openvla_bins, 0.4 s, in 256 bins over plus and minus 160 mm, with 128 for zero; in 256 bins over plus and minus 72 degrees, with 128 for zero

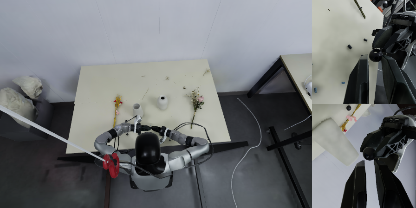R -22 161 1091, -91 -26 31, -38 26 -89, 8. L -45 167 1096, 96 6 29, 25 36 -90, 14. Camera 1160, 0 -46 -89

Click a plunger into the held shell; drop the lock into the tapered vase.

151 126 129 116 150 113 46 128 128 128 128 128 128 0
